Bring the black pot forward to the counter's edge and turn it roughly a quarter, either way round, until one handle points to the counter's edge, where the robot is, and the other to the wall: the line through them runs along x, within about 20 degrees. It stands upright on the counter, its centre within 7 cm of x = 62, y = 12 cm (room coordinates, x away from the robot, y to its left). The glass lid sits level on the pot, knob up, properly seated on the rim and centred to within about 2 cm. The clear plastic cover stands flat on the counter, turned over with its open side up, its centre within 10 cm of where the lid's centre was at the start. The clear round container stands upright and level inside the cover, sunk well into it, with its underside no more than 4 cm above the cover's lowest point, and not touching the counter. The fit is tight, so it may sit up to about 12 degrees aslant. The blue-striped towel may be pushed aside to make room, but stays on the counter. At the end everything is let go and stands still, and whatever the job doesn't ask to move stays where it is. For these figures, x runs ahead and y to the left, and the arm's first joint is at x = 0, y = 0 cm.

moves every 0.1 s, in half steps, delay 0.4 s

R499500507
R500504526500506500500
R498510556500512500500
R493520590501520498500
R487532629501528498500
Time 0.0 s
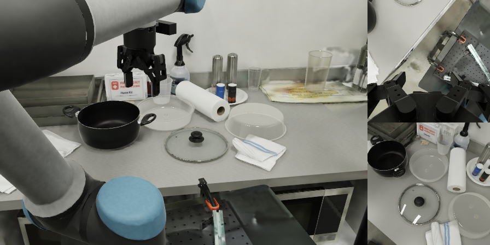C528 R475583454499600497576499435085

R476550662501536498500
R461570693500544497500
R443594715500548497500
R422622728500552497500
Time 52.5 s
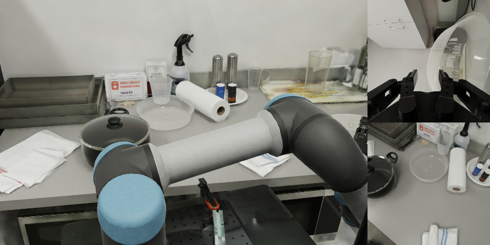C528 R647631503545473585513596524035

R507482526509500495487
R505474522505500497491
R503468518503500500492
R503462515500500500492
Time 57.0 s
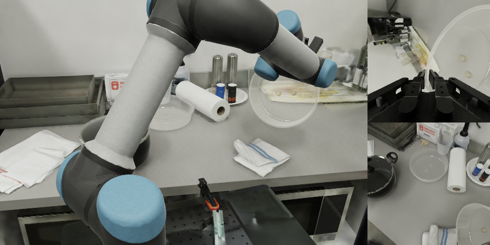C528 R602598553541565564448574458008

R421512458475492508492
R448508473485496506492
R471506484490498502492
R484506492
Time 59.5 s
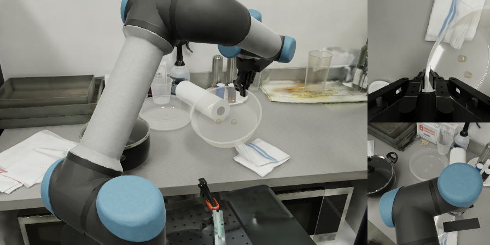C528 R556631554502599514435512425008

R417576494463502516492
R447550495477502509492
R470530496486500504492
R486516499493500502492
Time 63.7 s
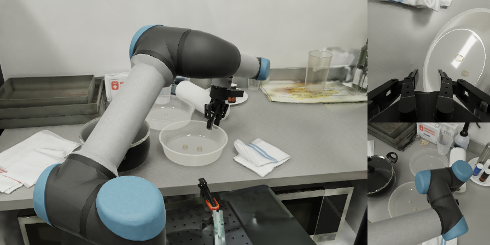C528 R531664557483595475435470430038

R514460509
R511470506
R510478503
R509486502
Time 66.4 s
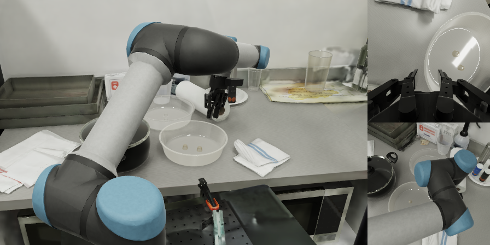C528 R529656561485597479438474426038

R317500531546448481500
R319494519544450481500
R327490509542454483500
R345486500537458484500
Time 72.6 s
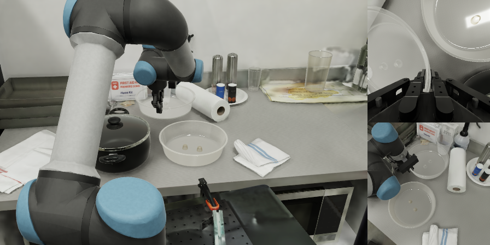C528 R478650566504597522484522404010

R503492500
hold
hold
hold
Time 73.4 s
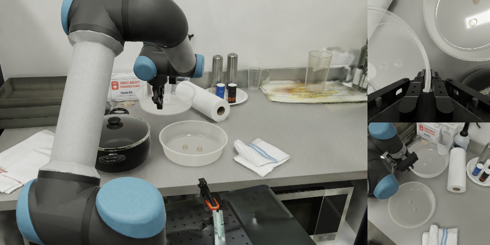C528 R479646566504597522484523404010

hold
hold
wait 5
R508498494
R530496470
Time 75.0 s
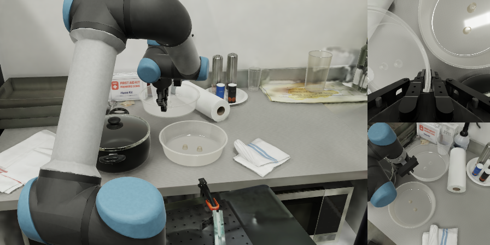C528 R485647560503597522485523404010

R568502303500490500490
R555506300500492500490
R544506314500492500490
R529506351500494500490
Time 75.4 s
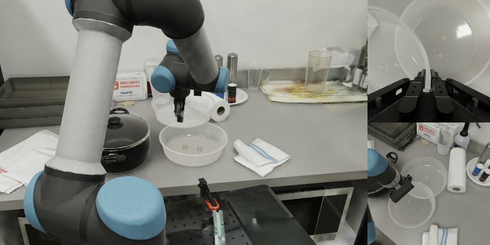C528 R500646537502598522489522403010

R517504397
R508502437
R502502466
R502500481
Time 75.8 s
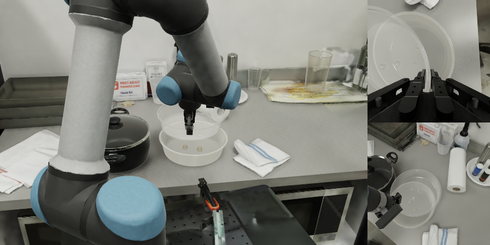C528 R507647514501598522492522403010

R500500490
hold
hold
R499500504
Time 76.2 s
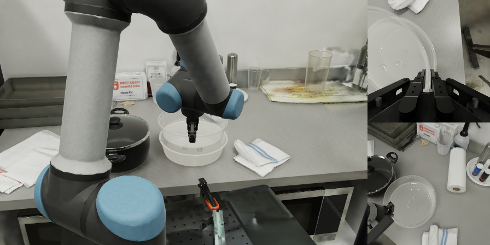C528 R509647505501597522494522403010

R499500507
R499500507
R501500506
R499500504
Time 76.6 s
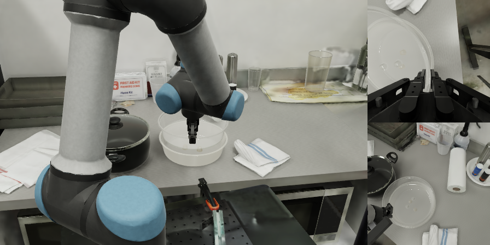C528 R509647503501597522494522403010

hold
hold
hold
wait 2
R501512498
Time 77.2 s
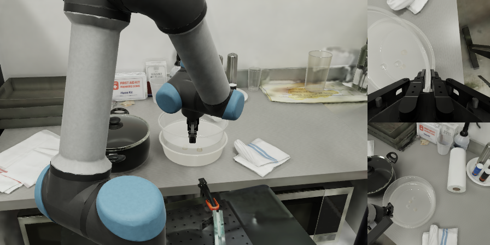C528 R509647504501597522494522403010

R501524498
R501536498
R500544497
R500544497
R500544497
R500538497
R500536497
R500530497
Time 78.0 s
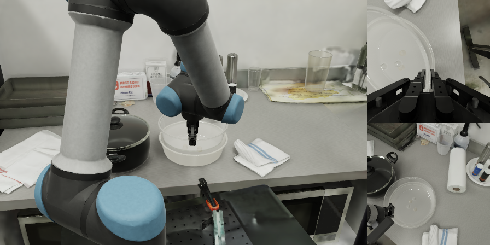C528 R509650504501597522494522403010

R498528496
R498524496
R498524496
R498518496500500500525
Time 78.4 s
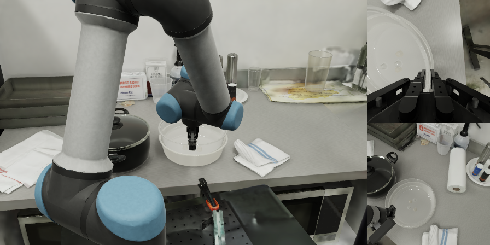C528 R509655505501597522494522403010

R498512496500500500525
R498508496500500500525
R498506496500500500525
R498504496500500500517
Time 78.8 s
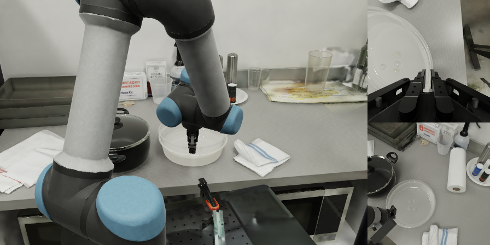C528 R509658505501597522494522403010

R498504496
R498504496
hold
hold
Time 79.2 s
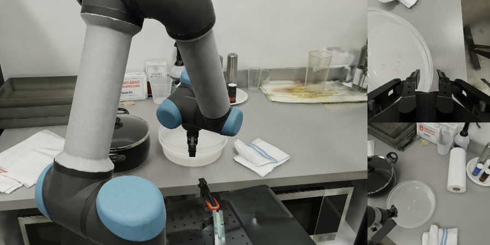C528 R509659505501597523494523403033

hold
hold
hold
hold
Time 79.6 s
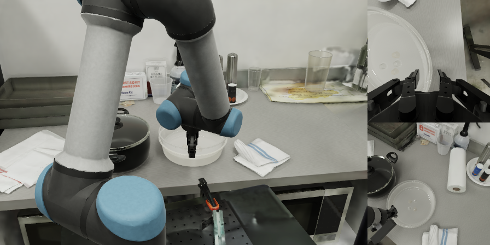C528 R509659504501597522494523403035

R501486498500500500540
R503474497500500500540
R501464496500500500540
R502454494500500500540
R502450494500500500537
R501448493500500500523
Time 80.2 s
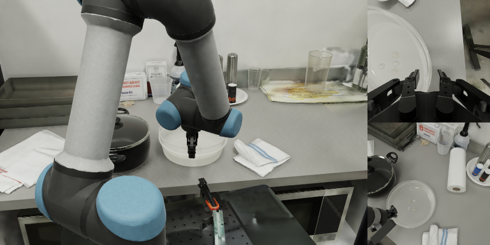C528 R509659504501597522494522403035

R502446494500500500510
R502454494500500500510
R504454495
R504452495
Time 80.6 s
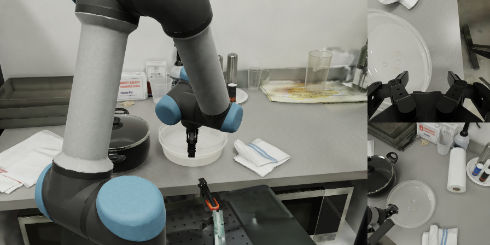C528 R508655503501598522494522403075

R504450495
R504446495
R503450497
R504460498
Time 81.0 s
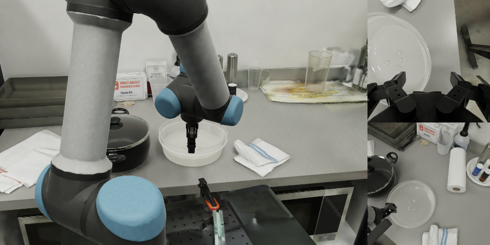C528 R508650502501598522494522403084

R504472501
R503482503
R505488504
R505490504
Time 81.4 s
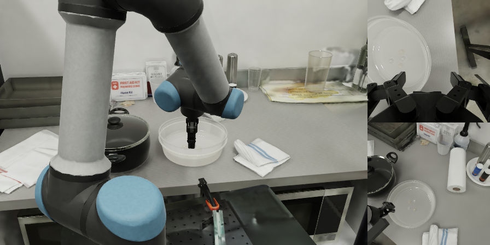C528 R508645501501598521494521402084

R505492504
R505492504
R503494503
R502496501
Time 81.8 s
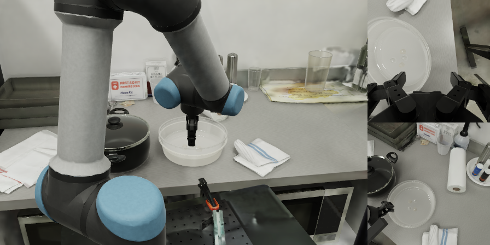C528 R508643501501598521494521402084

hold
hold
hold
hold
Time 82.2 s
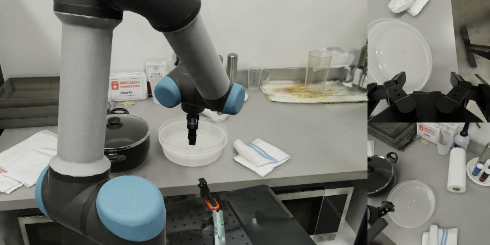C528 R509642501501598522494522403084

hold
hold
hold
hold
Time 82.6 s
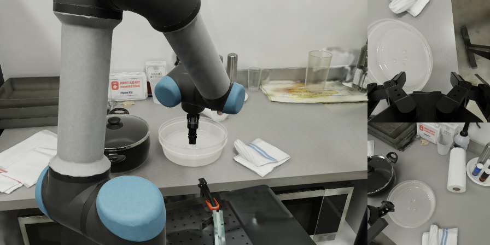C528 R509641501501598522494522403084

hold
hold
hold
hold
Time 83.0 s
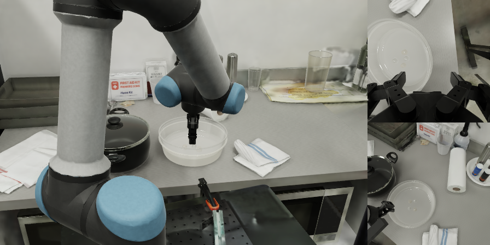C528 R509641501501598522494522403084

hold
hold
hold
hold
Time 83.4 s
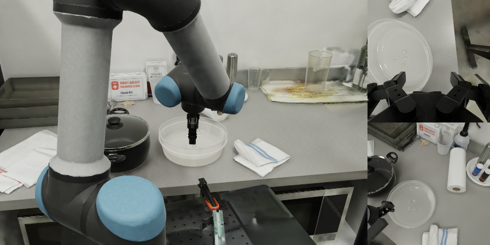C528 R509641501501598522494522403084

done
